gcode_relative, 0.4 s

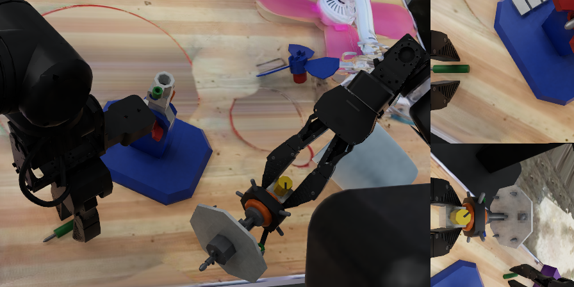R 347 -115 96, -43 56 -70, 79 62 1, 30. L 356 168 24, 0 -1 -100, -88 -47 1, 29. Camera 4 201 850, 48 -26 -84, -16 -96 21

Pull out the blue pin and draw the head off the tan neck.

T1 G91 G1 X-2.7 Y0.9 Z-4.1 A-1.6 B-1.1 C-0.6 S17.6
T2 G91 G1 X-4.6 Y-26.3 Z24.9 A-9.9 B-6.4 C-13.6 S29.9
